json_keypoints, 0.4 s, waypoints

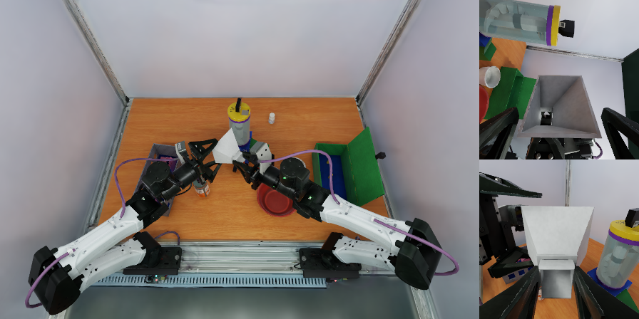R 235 -1 295, 58 80 -12, 81 -59 -3, 33. L 247 72 312, 68 -74 0, 10 8 99, 91. Camera -160 -12 966, 51 2 -86, 1 -100 -1
{"right": {"points": [164.9, -97.6, 308.7, 213.4, 14.6, 295.5, 256.5, -16.9, 293.9]}, "left": {"points": [165.3, 160.4, 312.4, 252.0, 76.7, 366.9, 241.0, 67.4, 256.6]}}

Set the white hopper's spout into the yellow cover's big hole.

{"right": {"points": [165.3, -97.4, 311.2, 216.6, 12.8, 298.4, 253.9, -14.5, 297.0]}, "left": {"points": [165.3, 160.4, 312.5, 251.7, 76.5, 364.4, 241.1, 67.5, 259.4]}}
